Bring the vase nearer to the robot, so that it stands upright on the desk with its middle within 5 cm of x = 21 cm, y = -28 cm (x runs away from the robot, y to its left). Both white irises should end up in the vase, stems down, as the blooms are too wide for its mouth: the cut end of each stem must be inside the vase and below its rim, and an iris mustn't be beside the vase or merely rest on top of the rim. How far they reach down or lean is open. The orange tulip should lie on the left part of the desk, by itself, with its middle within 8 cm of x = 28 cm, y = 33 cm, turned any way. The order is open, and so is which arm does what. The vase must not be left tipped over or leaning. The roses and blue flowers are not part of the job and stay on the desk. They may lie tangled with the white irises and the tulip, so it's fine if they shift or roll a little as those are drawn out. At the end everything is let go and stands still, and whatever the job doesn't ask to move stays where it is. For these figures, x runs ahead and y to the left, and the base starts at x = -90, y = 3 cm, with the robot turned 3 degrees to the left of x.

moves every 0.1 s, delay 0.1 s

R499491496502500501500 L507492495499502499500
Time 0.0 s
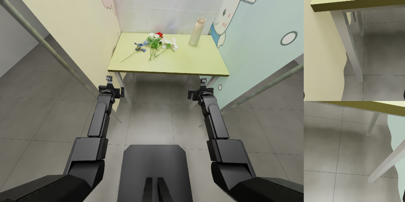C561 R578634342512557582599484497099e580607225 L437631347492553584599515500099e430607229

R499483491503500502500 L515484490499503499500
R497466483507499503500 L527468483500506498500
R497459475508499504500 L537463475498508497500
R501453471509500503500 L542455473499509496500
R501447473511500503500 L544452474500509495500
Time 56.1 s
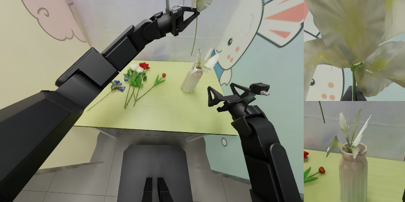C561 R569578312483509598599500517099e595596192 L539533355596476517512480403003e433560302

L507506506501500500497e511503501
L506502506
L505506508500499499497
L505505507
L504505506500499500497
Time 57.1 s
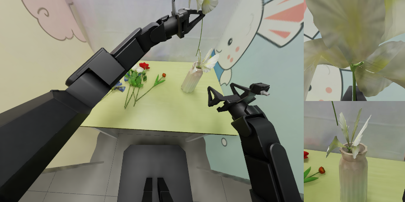C561 R569578312483509598599500517099e595596192 L544534356595473515510481402003e439561303

L499501503
hold
hold
hold
L501509499500500498497
L503517498500500497497
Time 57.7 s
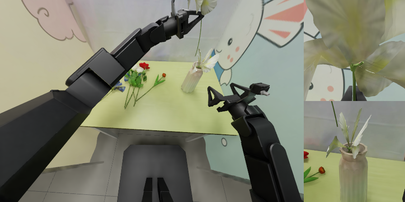C561 R569578312483509598599500517099e595596192 L544535356595472516511482402003e440562303

L505528498498500496497
L505534498497500496497
L506535500497500497497
L506532500498500498497
L507532501498500498497
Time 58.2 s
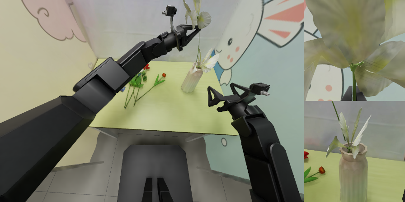C561 R569578312483509598599500517099e595596192 L546546355593465515509481402003e443566301

L507534500498500498497
L509538501497500498497
L509537501497500498497
L507529502497500499497
L505524502
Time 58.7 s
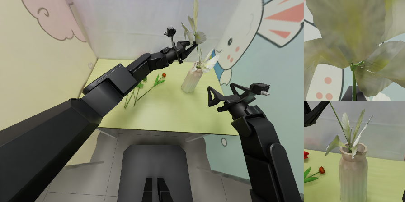C561 R569578312483509598599500517099e595596192 L549560355591460515507480402003e449569300

L505521501
L506519501
L505512500
L505510500
L504508500
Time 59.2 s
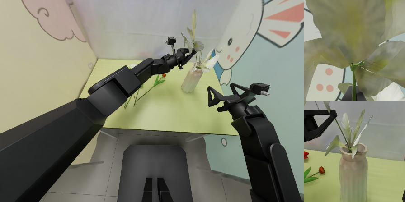C561 R569578312483509598599500517099e595596192 L551568356590460516508479403003e453569300

L505508499
L505508499
L505509499
L505509499
L503505500
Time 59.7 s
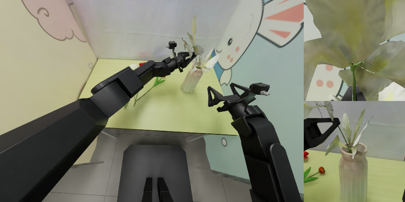C561 R569578312483509598599500517099e595596192 L553572355590461516508478403003e456569300

L502502500
hold
hold
L501498499
L501498499
L501498499
L500498500
L500498500
L500498500
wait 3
L503504500500500502497
L505510500500500503497
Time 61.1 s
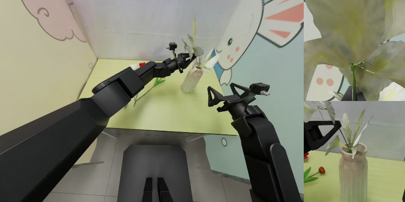C561 R569578312483509598599500517099e595596192 L554573355591461516508478403003e458569300

L508514500500500504497
L509517500500499504497
L507516501500499503497
L505515501499499503497
L502510502499499503497
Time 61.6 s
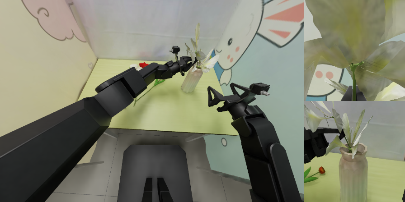C561 R569578312483509598599500517099e595596192 L557578354592465515508480402003e460568301

L500505502
L499504502499499501515
L499504502499499501515
L499503502500499500512
L499503501
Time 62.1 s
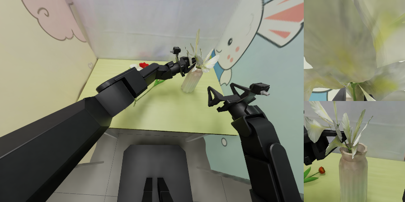C561 R569578312483509598599500517099e595596192 L558579354593466516509479403017e461568301

L500504501
hold
hold
L492505498
L483507497
L472506496
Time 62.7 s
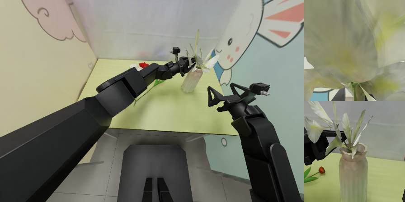C561 R569578312483509598599500517099e595596192 L557579355593466516509480402017e458569300

L465509495
L462505493499500500500
L461498492
L461493492500500499500
L463500493497499507500
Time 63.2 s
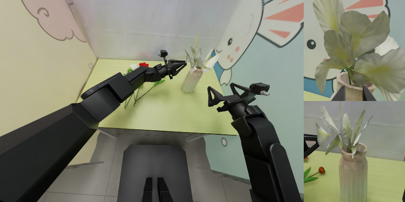C561 R569578312483509598599500517099e595596192 L539582353594470517511479403017e442573296

L465506493495498513500
L471505493496497515500
L479504495495497515500
L485501492495498514500
L485503493495498515500
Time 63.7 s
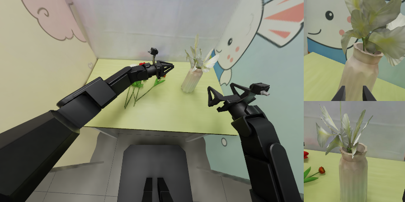C561 R569578312483509598599500517099e595596192 L527588353597498525524473407017e426575290

L483507492495499515500
L483510494495498516500
L484507495494498516500
L485504494495498516500
L484504496496498516500
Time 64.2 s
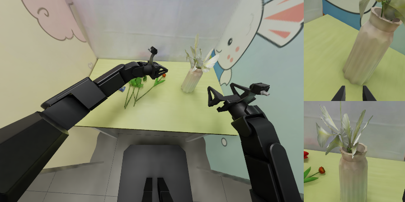C561 R569578312483509598599500517099e595596192 L519595352591532528538470412017e418572288

L484501497496498515500
L484502498495498516500
L485503497495498516500
L485503499495498516500e496492504
L484503498495498516500
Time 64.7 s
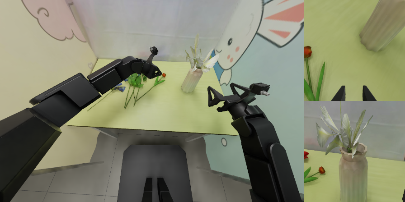C561 R569578312483509598599500517099e595596192 L510601351572564526552474419017e414566290

L484504500495497516505
L485502501496498516505
L485503501496498517500
L485506499495498517500
L487505499495498516500
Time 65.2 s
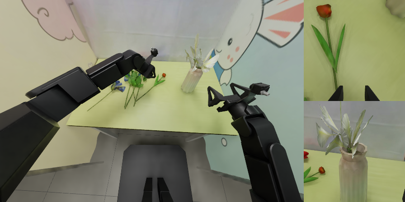C561 R569578312483509598599500517099e595596192 L500606351546586521565484426021e415562294

L489505500495498516500
L488506501495498517500
L486508502495497517500
L490519504495497516500
L495526504496498513500
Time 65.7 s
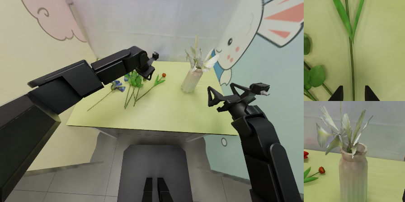C561 R569578312483509598599500517099e595596192 L493611350518598513571497430021e420557299

L498522502497498509500
L500517503499498504500e511491508
L502516504e509491507
L501513504
L504510504
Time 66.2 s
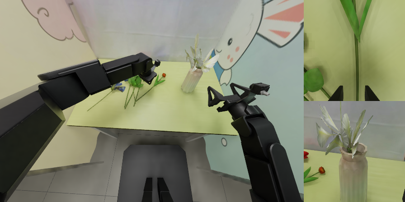C561 R569578312483509598599500517099e595596192 L494620351510599510572500431021e426555302

L503510502
L502510501
L502509500e506496504
L502509500e506496504
L501509499
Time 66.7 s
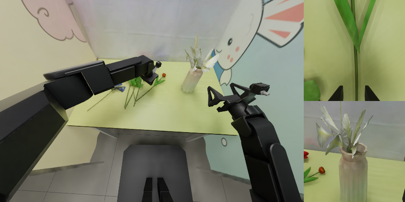C561 R569578312483509598599500517099e595596192 L496626350509599509572500431021e429556303

L502502505
L501500503
L500499502
L499499502
L499499502
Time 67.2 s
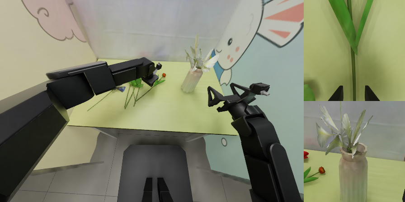C561 R569578312483509598599500517099e595596192 L496627351509599510573500431021e430556303

L500499502
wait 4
L499502500
L499505499500499500500
L498506498
L498508496499498501500
L498509495499497501500
L499509495
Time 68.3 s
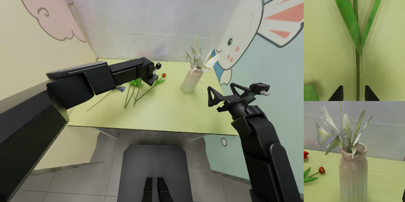C561 R569578312483509598599500517099e595596192 L496627353509599512574502433021e430556303

L500512493
L499514492498499500500
L499514492
L499514494
L500513495
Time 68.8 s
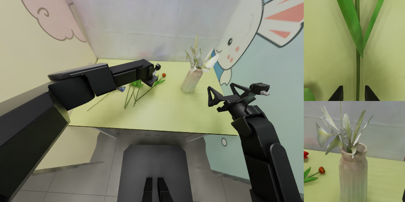C561 R569578312483509598599500517099e595596192 L495629352509599512575501434021e431557303

L500512494
L500513494
L500514495
L500513494
L500513494
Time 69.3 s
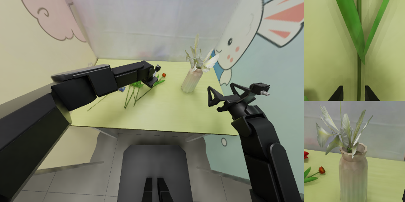C561 R569578312483509598599500517099e595596192 L496632353509599512575501434021e432558303

L500513495
L499513494
L500513494
L500514494
L500513494
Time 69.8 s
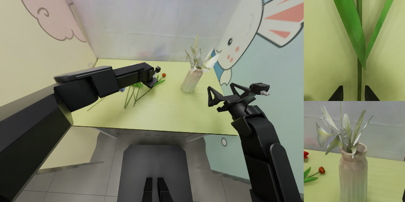C561 R569578312483509598599500517099e595596192 L496635353509599512575501434021e434560303

L500513494
L499513495
L500514495
L500515494
L500513494
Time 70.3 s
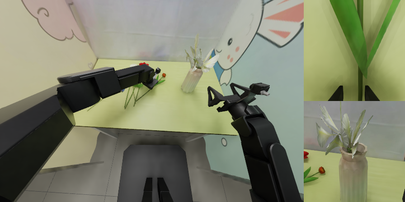C561 R569578312483509598599500517099e595596192 L496638353509599512575501434021e435560303

L500500500500500500500
L500500500
hold
L500503497
L500503497499500500478
L500503498499500500478
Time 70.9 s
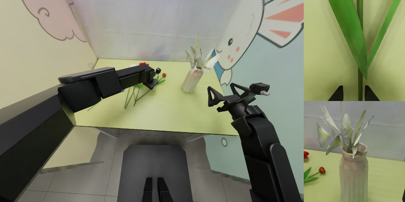C561 R569578312483509598599500517099e595596192 L497638354509599512575501434008e436560303

L500502499500500500492
L500502499
hold
hold
L500490500
L500479500
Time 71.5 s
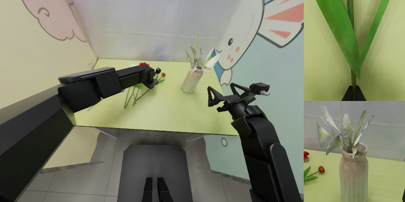C561 R569578312483509598599500517099e595596192 L497638354509599512575501434002e435560303

L501461499504501496498
L500446503509501492498
L499438504510501490498
L502438501510501491498
L505461498506502494498
